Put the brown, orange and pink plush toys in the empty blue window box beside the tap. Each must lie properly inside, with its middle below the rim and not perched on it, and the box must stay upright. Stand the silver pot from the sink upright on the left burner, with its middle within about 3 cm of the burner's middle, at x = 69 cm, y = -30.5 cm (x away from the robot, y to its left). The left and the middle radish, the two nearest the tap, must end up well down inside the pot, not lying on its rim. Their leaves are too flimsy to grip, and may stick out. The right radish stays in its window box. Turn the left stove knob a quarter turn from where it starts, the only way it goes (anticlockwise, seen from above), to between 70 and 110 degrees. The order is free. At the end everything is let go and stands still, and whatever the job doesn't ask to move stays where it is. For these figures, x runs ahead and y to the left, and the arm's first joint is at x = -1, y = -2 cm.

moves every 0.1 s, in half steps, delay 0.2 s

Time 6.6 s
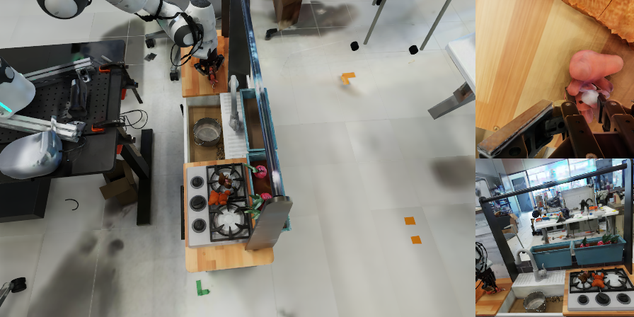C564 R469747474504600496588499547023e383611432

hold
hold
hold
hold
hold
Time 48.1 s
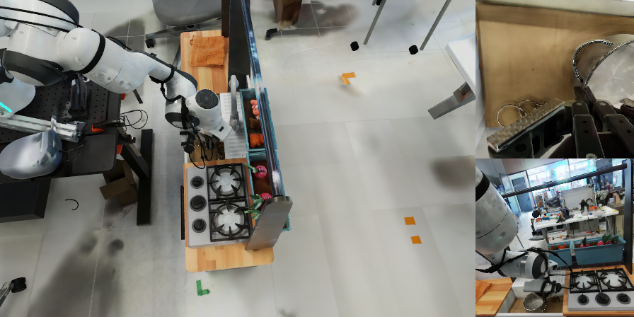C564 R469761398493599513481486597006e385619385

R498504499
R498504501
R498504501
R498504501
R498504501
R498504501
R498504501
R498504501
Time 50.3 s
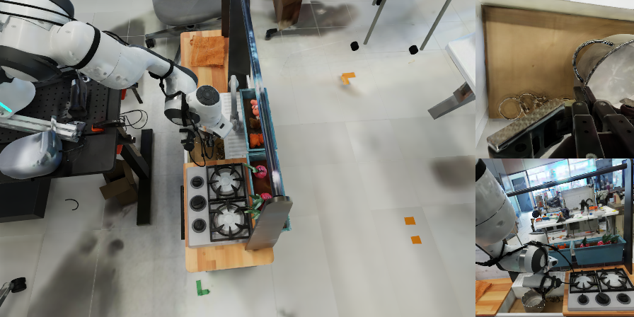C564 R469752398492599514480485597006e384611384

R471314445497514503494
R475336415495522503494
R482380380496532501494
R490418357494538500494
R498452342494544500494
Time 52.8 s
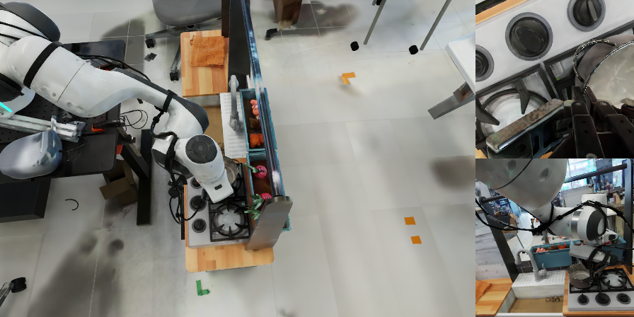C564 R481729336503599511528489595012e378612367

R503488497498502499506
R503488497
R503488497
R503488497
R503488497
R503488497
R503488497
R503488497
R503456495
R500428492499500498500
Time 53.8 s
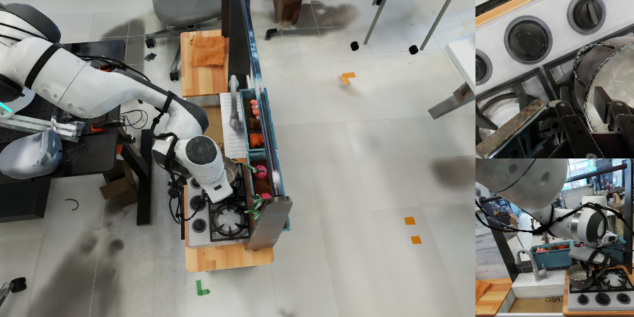C564 R480730336502599511528489595032e378612367

R511400499495492488500
R515384506493484478500
R538374520487472462508
R555370533484460450508
R580382542483456448512
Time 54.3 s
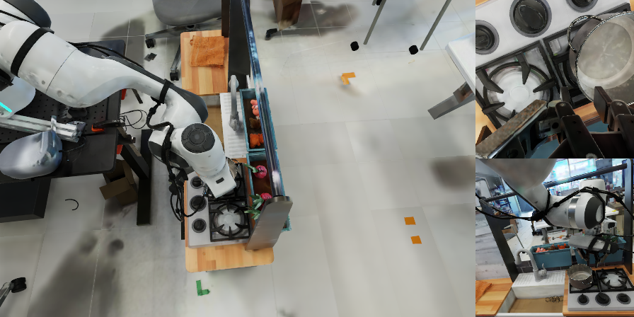C564 R487716334512599507525490596033e377603367

R600398545482456450506
R614424538482464458509
R624446530484470467500
R623468520486476474506
R625484512488480476500
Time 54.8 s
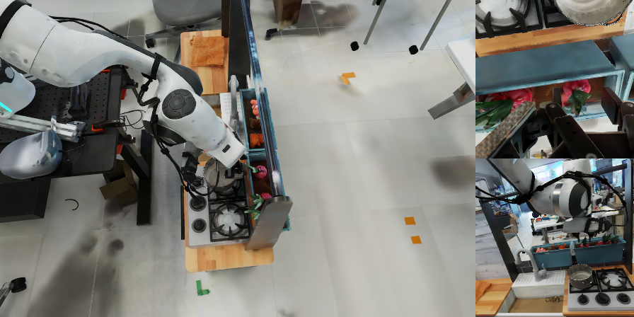C564 R506694341541591504500496600049e375592368

R601518501492484481500
R576546493493488488500
R544570482495492497500
R523582477498496501500
R512564478
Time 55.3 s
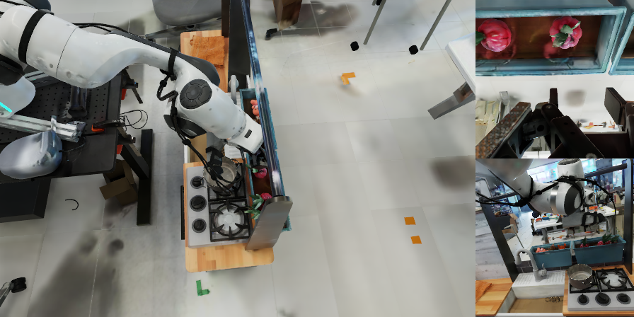C564 R522690346551586505490501600054e379605372

R509542480
R508522484
R505510487
R503506490
R500508492
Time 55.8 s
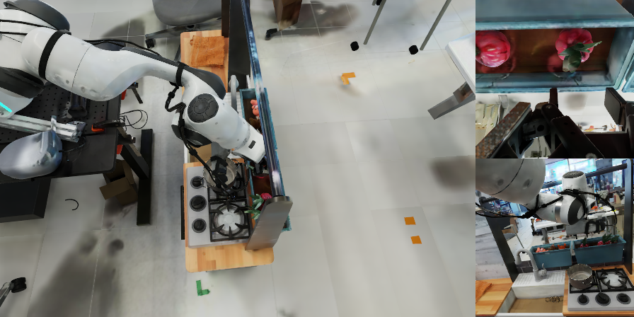C564 R524698345551586505490501599054e381617375

R498512491
R498514493
R498514493
R498514493
R498514493
R498512491
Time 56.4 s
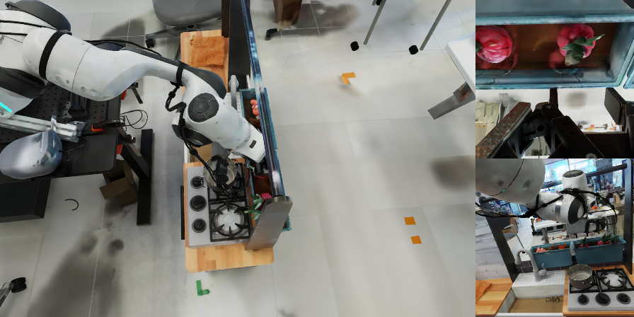C564 R525698345551586505490501599054e381618375

R500506492
R502500492
R502496494
R503494497
R502494499
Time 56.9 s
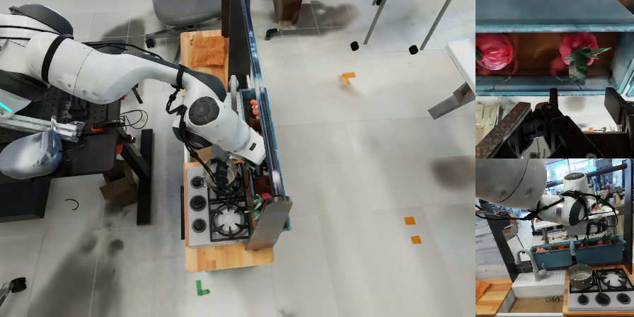C564 R524700344550586505489501599054e381621376

R502496499
R501496498
R501496498e499492498
R501496498
R501496498
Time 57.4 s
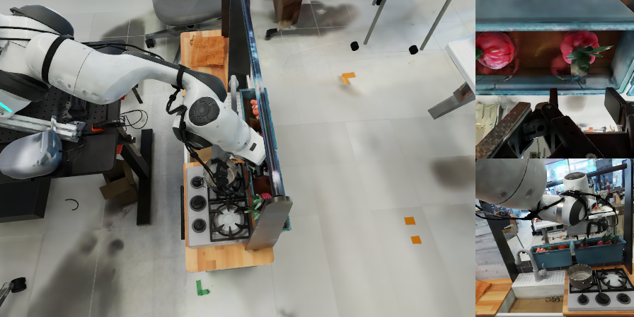C564 R525700344550586505489501599054e381622376

R501496498
R501496498
R501496498
R492518498
R482542497501500504500
R476556496500500506500
R472564495502502507500
R475556492500502506500
R478544490
R487524488
R492510490
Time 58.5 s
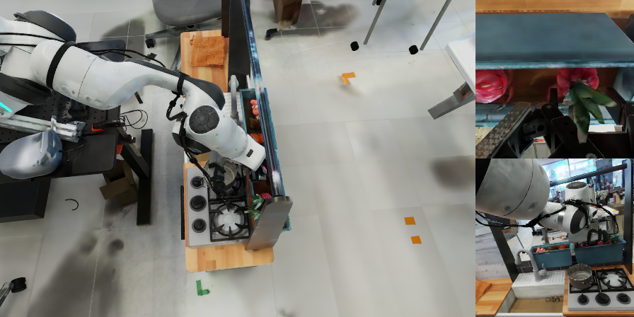C564 R521709344547588506489500599054e381625376

R496502491498502499460
R498500491498502499460
R498500491498502499460
R498500491498502499460
R498500491498502499460
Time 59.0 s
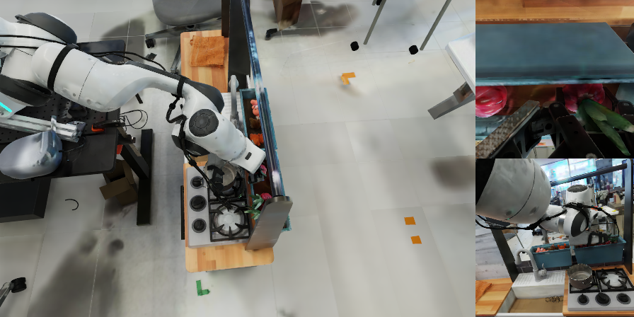C564 R520712344546589506489499599042e381626375

R498500491498502499460
R498500493
R499500496
hold
hold
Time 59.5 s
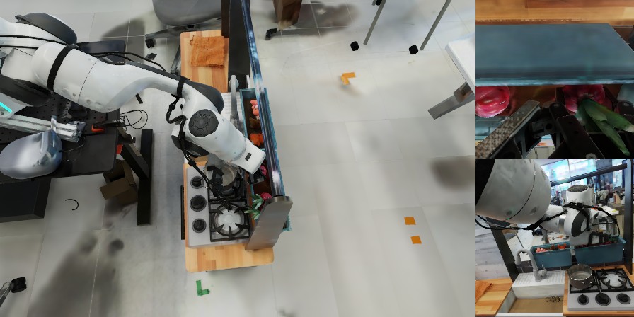C564 R520712343546589505489500599042e381626375

hold
hold
hold
hold
hold
hold
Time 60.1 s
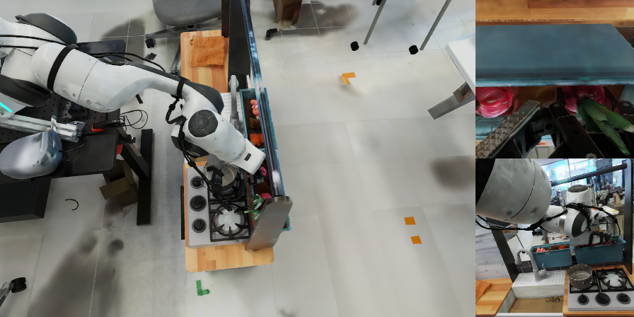C564 R520712343546589505489501599042e381626375

R499498504
R497498503
R497498503
hold
hold
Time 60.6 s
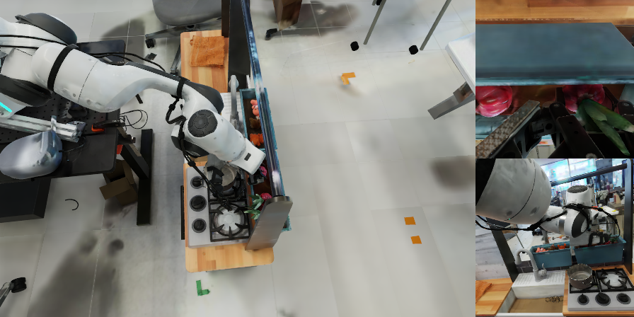C564 R520712343547588504489501599042e381626375

hold
hold
hold
hold
hold
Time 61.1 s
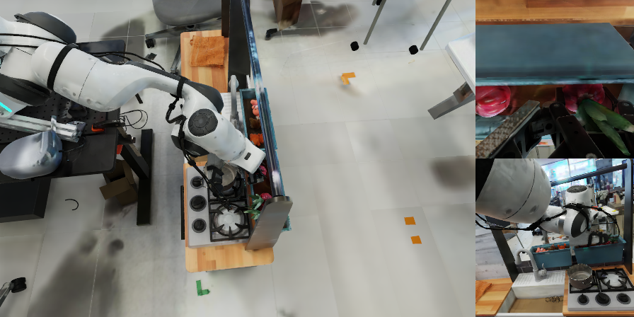C564 R520712343546589505489500599042e381625375

hold
hold
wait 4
R514474502501498496490
R524448504500498494490
R531412506499496489490
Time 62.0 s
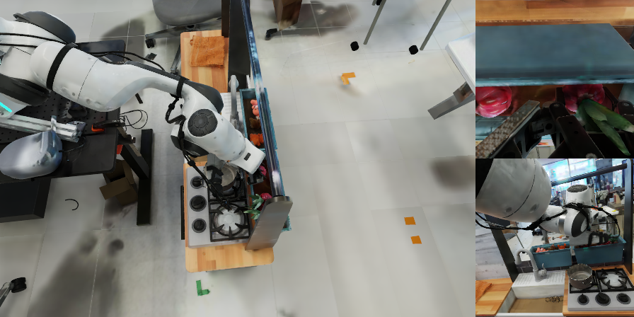C564 R519711343546589505490500599042e381624375

R535386509497496487490
R513398514498498491490
R488420515
R453460515503504503490
R426492514504506507490
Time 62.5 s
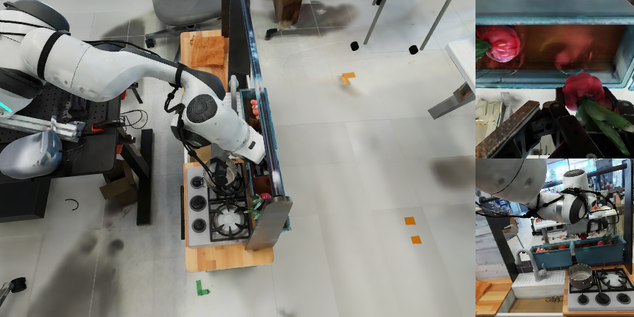C564 R525696343551586503489503599042e381615374

R401514516503510511490
R385524520503512513490
R368546523502514515490
R357560527502516517490
R368590530500518515490
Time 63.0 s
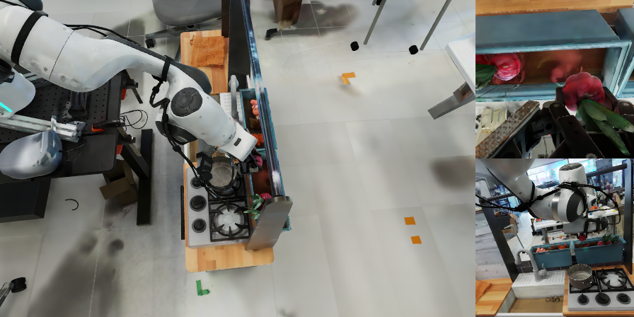C564 R513696344548588502495500600042e377598370

R386612532499518512490
R427618533498512506490
R465616532498506501490
R497598528
R517586523
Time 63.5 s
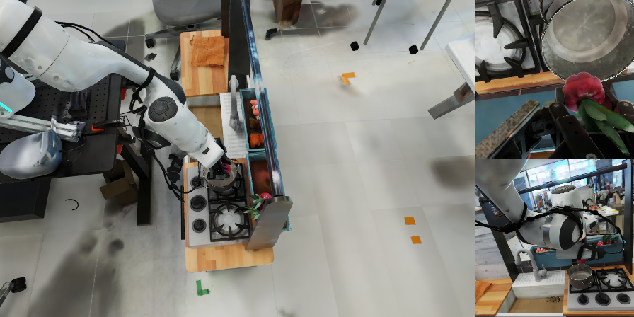C564 R490715345539592498506499600042e375590369

R526574519500498494490
R533564517498498493490
R538544514498496493490
R540528513498496493490
R542514513498496493490
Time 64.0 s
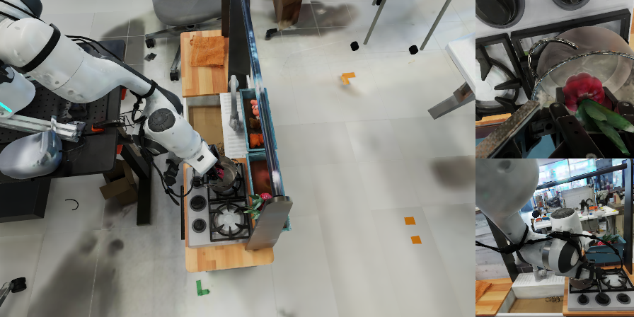C564 R485729347537593498508499600042e377597369

R542508513498496493490
R540506514498496493490
R537508516498496493490
R537510516498496493490
R537510516498496493490
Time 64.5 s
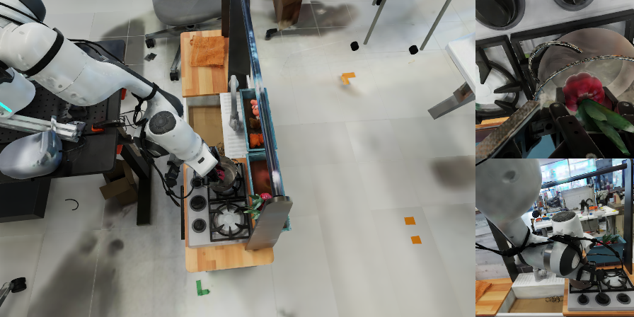C564 R485730347538593498508499600042e377599369

R537510516498496493490
R537510516498496493490
R537510516498496493490
R534508513498496493490
R529504508497496495490
R521498497
R515492491
R511488488
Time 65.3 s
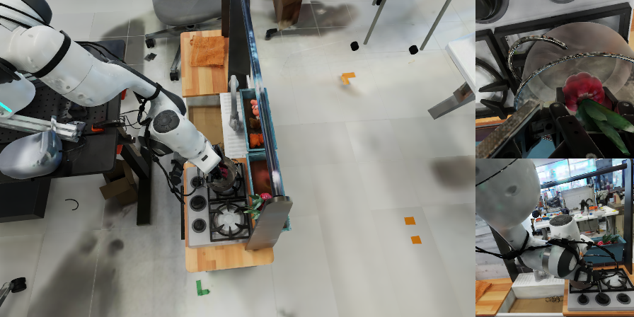C564 R488733350539592498507499600042e378602371

R509488490
R509490490
R506490491
R506492493
R504494493
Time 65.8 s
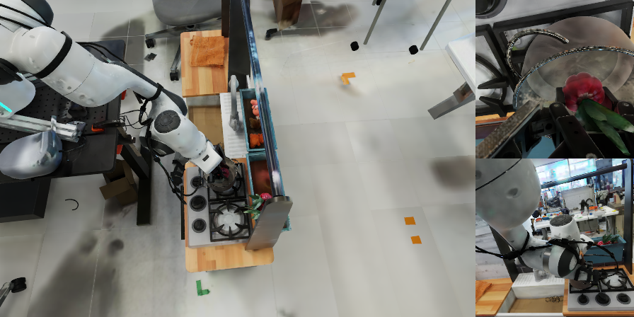C564 R489732350540592498507499600042e379603371

R502494494
R502494494
R502494494
R502494494
R502494494498498499514
R502494494498500499508
R502496494500500500508
R501496496
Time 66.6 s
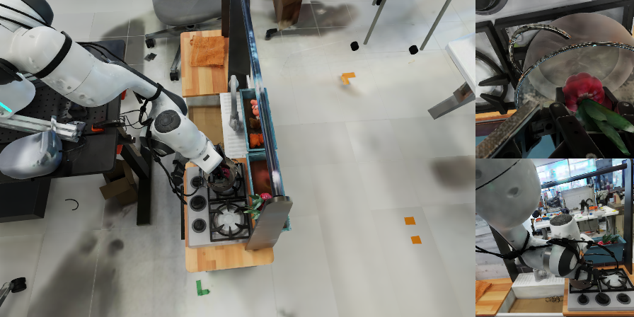C564 R490732349540591498506500600045e379603371

R501496498
hold
hold
hold
hold
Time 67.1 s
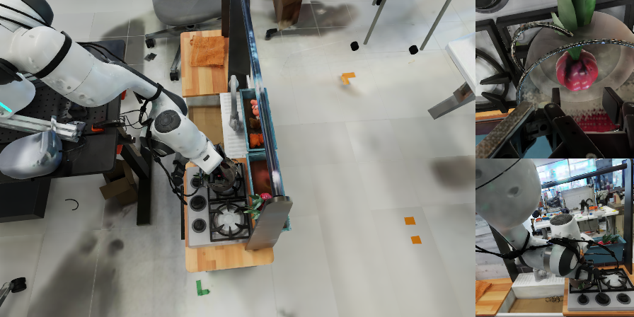C564 R490732349541591498506500600050e378602371

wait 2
R490470497
R480444497
R475402493497502497500
R465370491493504494500
R486350474478510480500
R504344453463516468500
R540360442456520462500
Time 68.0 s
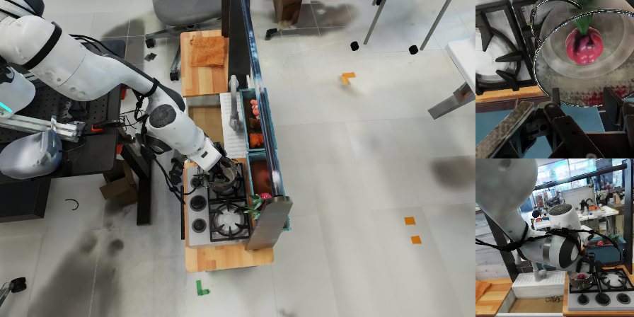C564 R491720346545589494507503600050e378596372

R572380446456520462500
R596410457467516467500
R616434460474512473500
R622460459479510476500
R621478455481508478500
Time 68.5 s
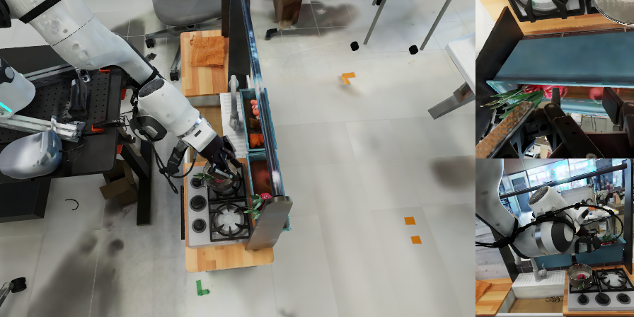C564 R502696335560574469519524595050e381589388

R612490459484508483500
R606494468487506486500
R593502475488506489500
R582510478492504490500
R563528481494504492500
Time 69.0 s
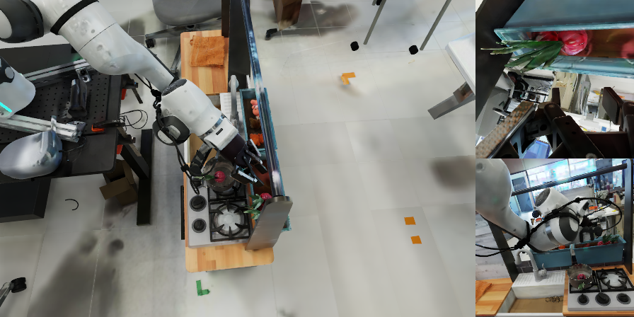C564 R519690327565564459527532591050e385605392

R546544483497502495500
R527554482499502498500
R515554483501502498500
R509538488
R509520496
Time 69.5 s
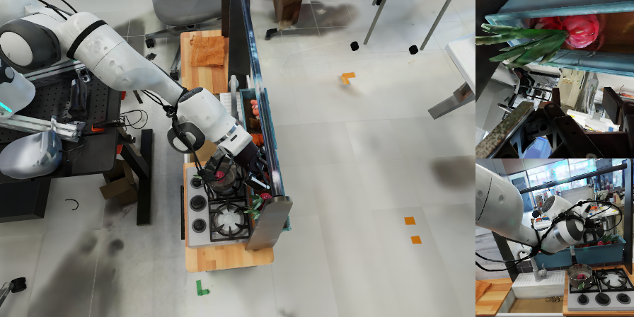C564 R527695323565561455529535589050e385623388

R510508501
R508500502
R506500502
hold
R501504496
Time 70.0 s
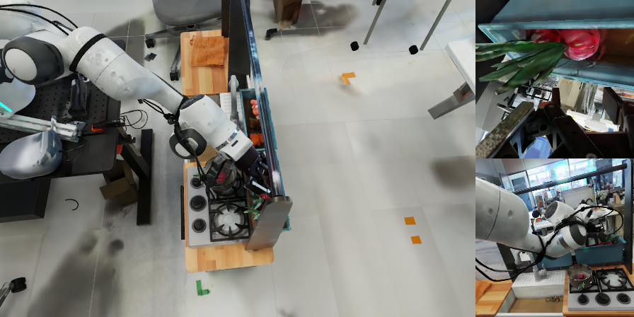C564 R528698323566560455528535589050e383630385

R499504496
R499504496
R499504496
R499504496
R499504496
R499504496
R499504496
R499504498
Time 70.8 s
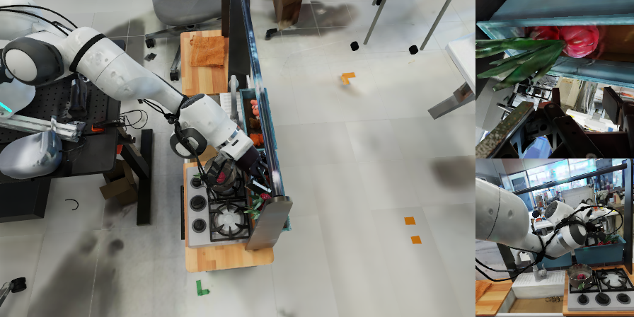C564 R528698323566560455529535589050e383631385

hold
hold
hold
hold
hold
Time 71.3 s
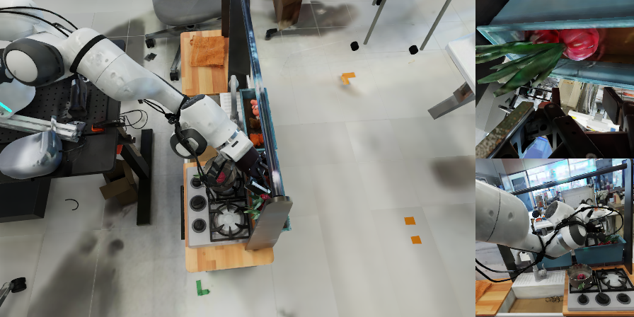C564 R528699323566560455530534589050e383632385

R489522495501502504500
R480544491500502508500
R474556489502502509500
R472560489502502509500
R474552489500502506500
R480542491
R489524495
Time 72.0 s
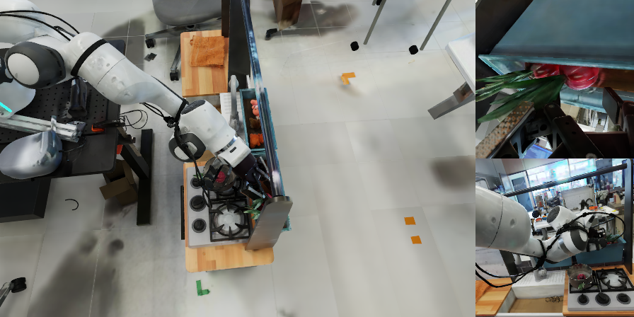C564 R524707321562564454530535589050e382634384

R495510497
hold
R502494499
R502494499
R502496499
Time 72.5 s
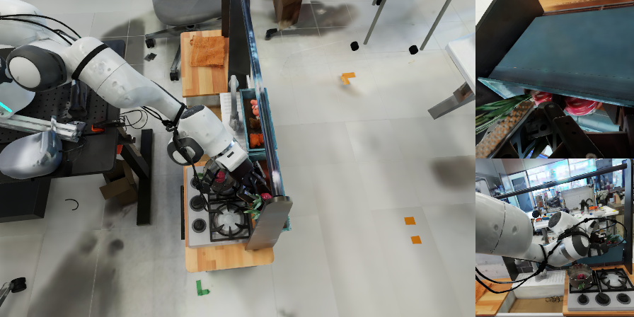C564 R522711320560565454529536589050e381636384

hold
hold
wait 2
R498500499502502499460
R500500500502502499460
R500500500502500501460
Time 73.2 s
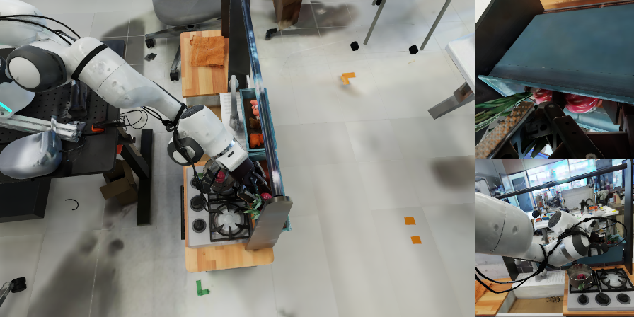C564 R522711320561565454530535589048e381636384

R500498500500500500460
R500500500500500500460
R499500502500500500460
hold
hold
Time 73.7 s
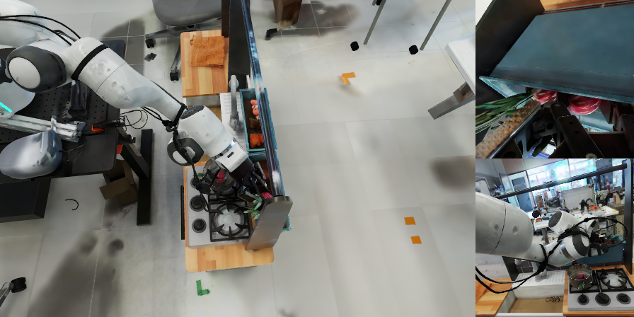C564 R522711320561565454530535589040e381635384

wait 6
R513474507501498496490
R526448513500498494490
R532420521498496491490
R535400526499496489490
R515404531503504495490
R491416535509510498490
R454450542523524508490
R421476548533536515490
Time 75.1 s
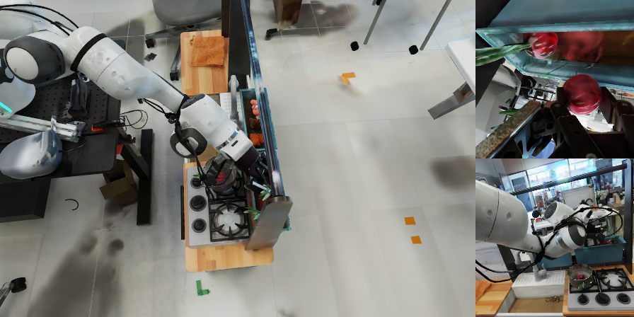C564 R528698324565561455531533589040e383629387

R386500557548548523490
R361514565556556529490
R350522575564562531490
R346526584566562532490
R352532592569562528490
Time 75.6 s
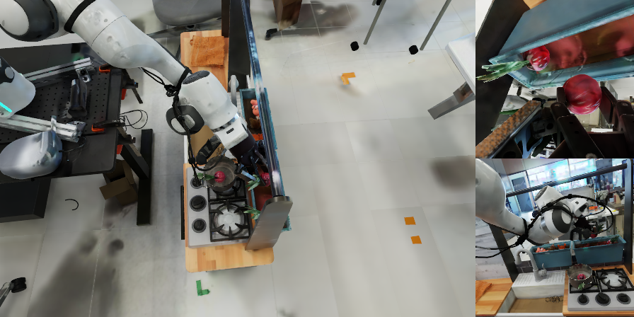C564 R518694330550574455551517584040e387609399

R359538596570562526490e472388505
R370544596568562524490
R380544595569562522490
R396558589563558519490
R410570582558552515490
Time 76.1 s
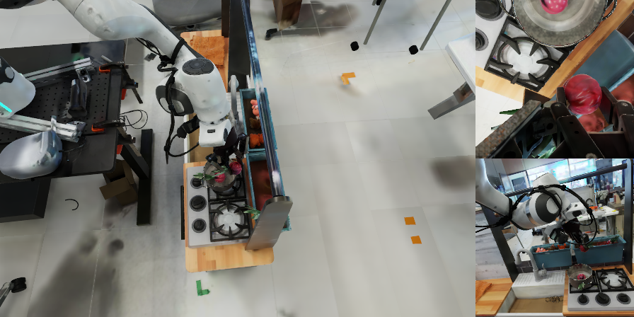C564 R496702342522594474580498560040e384593403

R438576564541536509490
R460576550526520505490
R481550534515510504490
R495528526508504500490
R504512518506502500490
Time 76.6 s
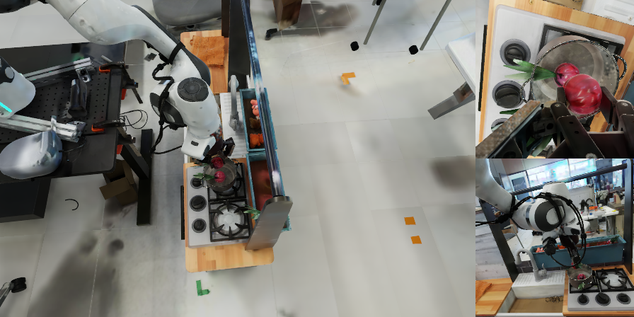C564 R482715352510599495593492535040e383590400

R507502514
R507498512
R508498510
R508498510
R508498510
R508498510
R508498510
R508498510
R506498508
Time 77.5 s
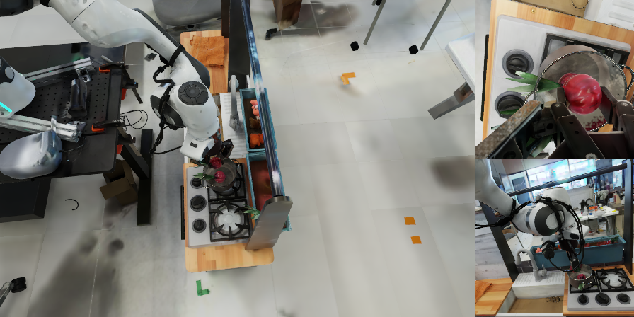C564 R481718353509600497594492533040e384592399

R503498505
hold
hold
hold
hold
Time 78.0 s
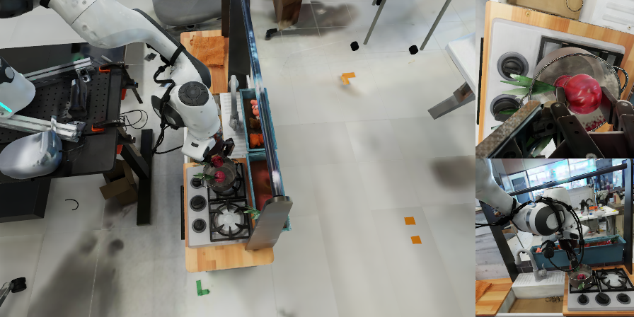C564 R482718354510599498594491533040e384592398

R498520501
R497540503
R498554501
R501560498
R505554495
R510544492
R513530491497498495490
R513518491495498495490
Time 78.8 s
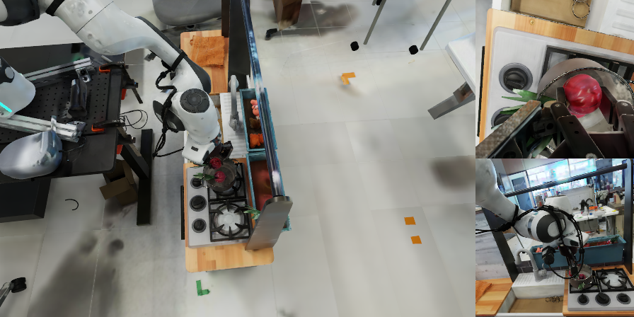C564 R480725356508600500594492532040e385596398

R513512491495498495490
R510508492497498495490
R510508492
R510508494
R508508494497498497490
R508510494497496497490
R508510494497496497490
R508510494497496497490
R506510493497498497490
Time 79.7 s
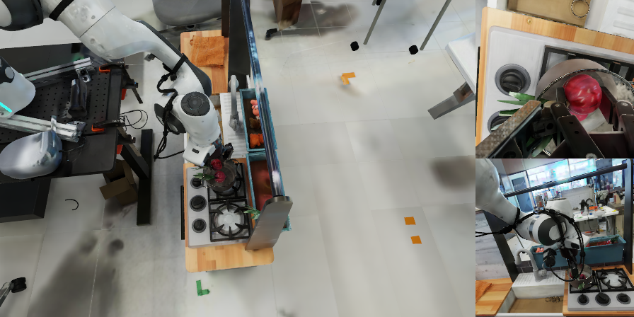C564 R481727356509600500594492532040e385598397

R506510493
R506508493
R506508493
R506506493
R505506495
R503504495
R503504495
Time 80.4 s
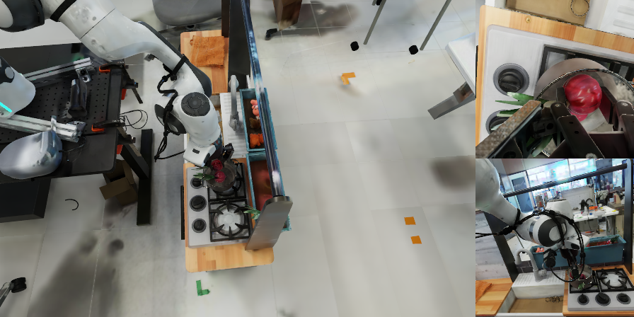C564 R481728355509600500594491532040e385598397

R503504495
R503504495
R503504497
R503504497
R503504497
R503504497
R503504497
R503504497
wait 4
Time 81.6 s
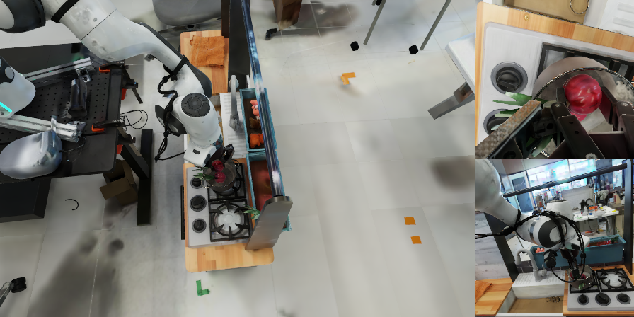C564 R482728355510599499594491533040e385599397

hold
R499498498498498499514
R498498499498498499508
R498498499498500499508
hold
R496500501
R496500501
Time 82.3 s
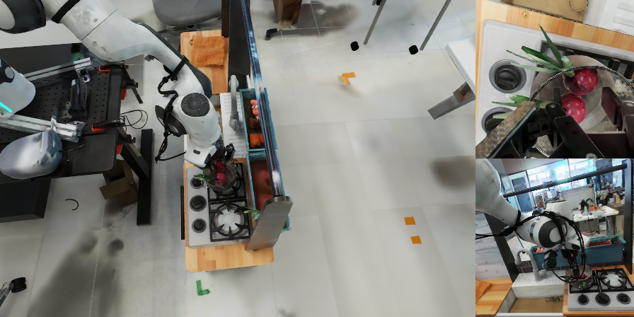C564 R482728355511599499594490534048e385599397

R496500501
R496500501
R496500501
R496498501
R496498501
R496498501
R496498501
R496498501
R496498501
R496498501
R496498501
R496498501
R498498501
hold
R498496499
R498496499
